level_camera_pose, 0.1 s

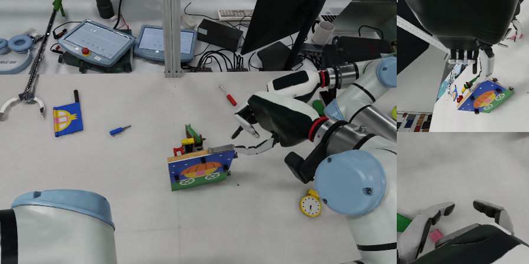R 282 731 494, -22 92 -34, -97 -16 20, 32, tips 26 107 204, 30 152 206, 11 102 144, -14 105 142, -31 108 141. L 118 564 317, -70 70 -16, -21 1 98, 25, tips -29 101 210, -31 139 211, -15 98 148, 10 103 143, 26 109 141. Camera 804, 4 85 52, 100 -4 0
R570683373478592466403484520032t500500500i500500500m500500500r500500500l500500500 L530641329430570484479501598025t500500500i500500500m500500500r500500500l500500500

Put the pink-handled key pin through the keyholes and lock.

R577685381488599490401488494039 L530641329430570484479501598032i500499500
